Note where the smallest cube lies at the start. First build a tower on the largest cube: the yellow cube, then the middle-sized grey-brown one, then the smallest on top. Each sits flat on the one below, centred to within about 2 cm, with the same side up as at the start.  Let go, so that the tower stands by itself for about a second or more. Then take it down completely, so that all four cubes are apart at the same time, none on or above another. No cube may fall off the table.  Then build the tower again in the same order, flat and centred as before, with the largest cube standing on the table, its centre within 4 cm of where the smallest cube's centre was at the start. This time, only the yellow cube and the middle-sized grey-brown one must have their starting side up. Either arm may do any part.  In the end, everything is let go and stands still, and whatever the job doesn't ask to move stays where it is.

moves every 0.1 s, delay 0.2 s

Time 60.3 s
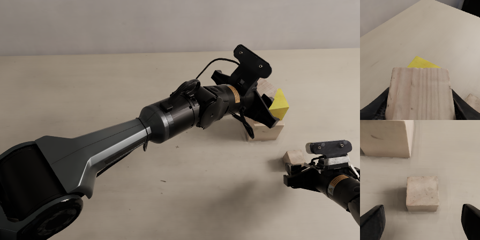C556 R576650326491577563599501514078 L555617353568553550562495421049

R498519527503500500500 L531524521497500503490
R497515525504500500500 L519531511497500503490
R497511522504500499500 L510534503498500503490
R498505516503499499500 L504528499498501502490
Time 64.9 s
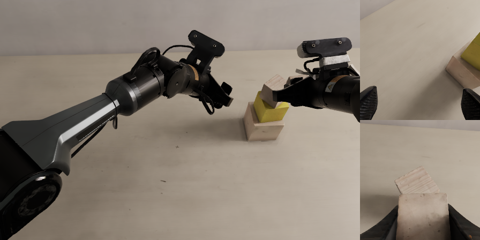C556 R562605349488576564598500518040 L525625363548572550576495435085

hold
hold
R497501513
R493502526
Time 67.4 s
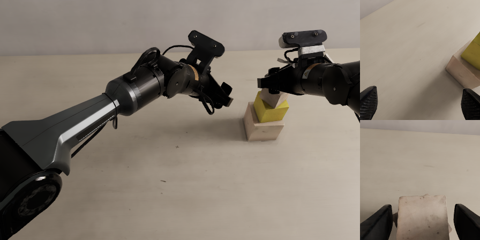C556 R558611362488576564598501517076 L525625363548572550576495435085

R517490439499502500500
R520506436498502499500
R519516442497502499500
R514513465498502499500
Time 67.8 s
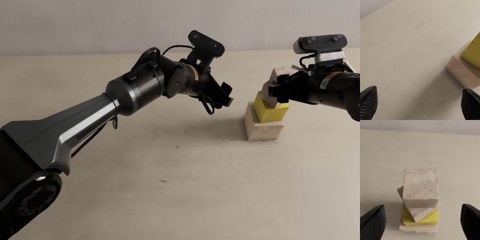C556 R561606346488575565599501517077 L525625363548572550576495435085

R508507483
R504501495
R504499498
R504499498
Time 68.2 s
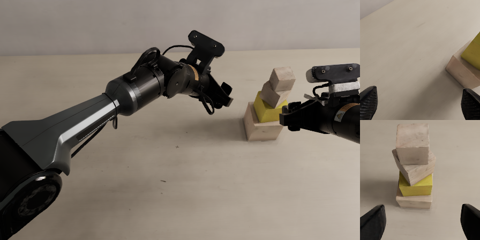C556 R564609338489576564599501516077 L525625363548572550576495435085

R504500498
R502500498
R501501498
R501501498
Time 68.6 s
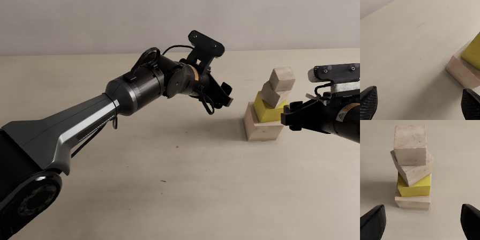C556 R565608338490576565599501515077 L525625363548572550576495435085

hold
hold
hold
hold
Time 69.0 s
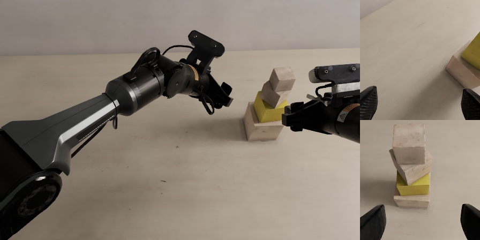C556 R565609338490576564599500515077 L525625363548572550576495435085

hold
hold
hold
hold
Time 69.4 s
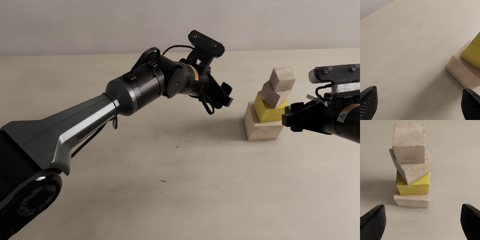C556 R565609338490576564599500515077 L525625363548572550576495435085

hold
hold
hold
hold
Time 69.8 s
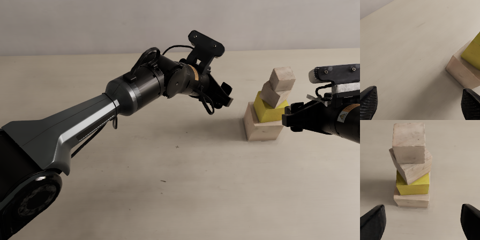C556 R565609338490576564599500515077 L525625363548572550576495435085

hold
hold
hold
hold
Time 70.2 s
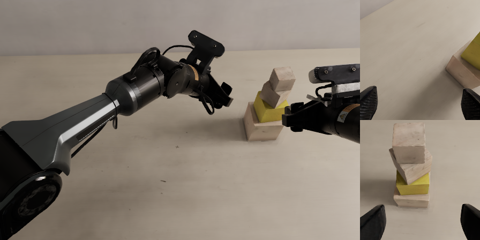C556 R565609338490576564599500515077 L525625363548572550576495435085

done
